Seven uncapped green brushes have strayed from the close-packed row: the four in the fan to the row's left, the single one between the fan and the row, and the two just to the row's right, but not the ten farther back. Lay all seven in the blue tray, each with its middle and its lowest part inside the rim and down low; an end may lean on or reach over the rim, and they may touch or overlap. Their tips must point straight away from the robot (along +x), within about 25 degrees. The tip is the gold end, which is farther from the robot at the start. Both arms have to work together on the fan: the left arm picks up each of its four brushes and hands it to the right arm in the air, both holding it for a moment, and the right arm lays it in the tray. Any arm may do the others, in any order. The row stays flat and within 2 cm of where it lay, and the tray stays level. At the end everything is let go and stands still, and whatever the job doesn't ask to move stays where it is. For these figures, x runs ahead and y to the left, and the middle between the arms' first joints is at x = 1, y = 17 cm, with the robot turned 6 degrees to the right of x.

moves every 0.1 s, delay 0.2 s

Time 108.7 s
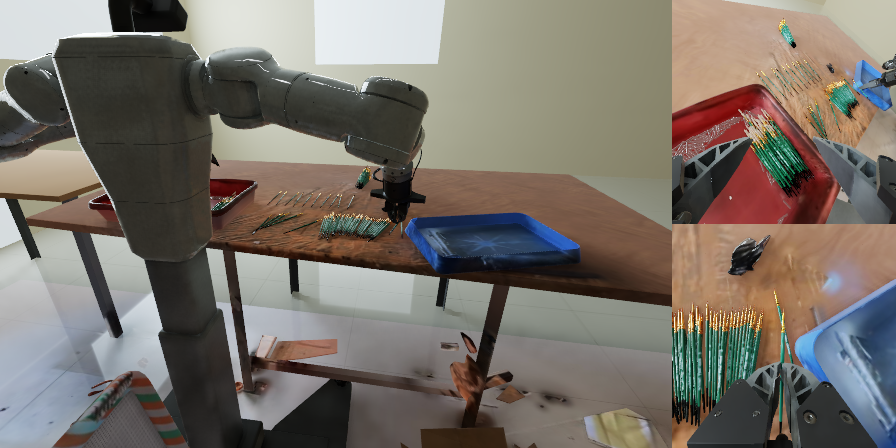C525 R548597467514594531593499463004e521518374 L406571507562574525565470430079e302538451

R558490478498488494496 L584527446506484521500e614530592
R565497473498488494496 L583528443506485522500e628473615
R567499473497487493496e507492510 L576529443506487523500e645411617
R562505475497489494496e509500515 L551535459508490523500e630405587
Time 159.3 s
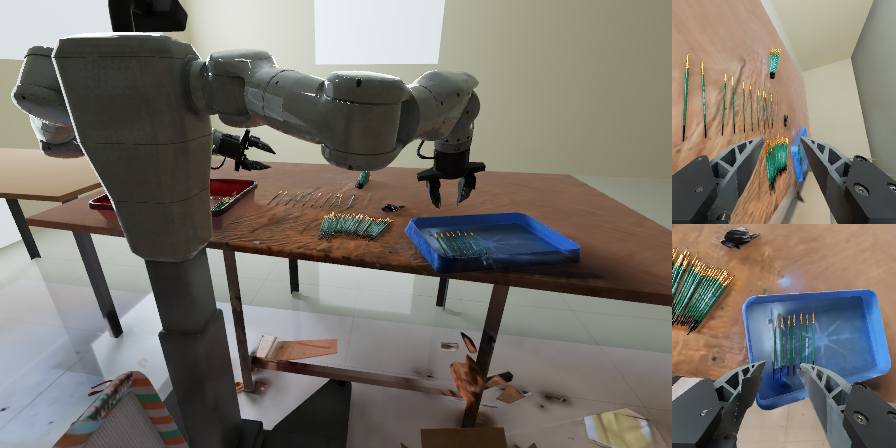C525 R572576439518594529598482496047e511516361 L447566521591536520539409484047e316538473

done
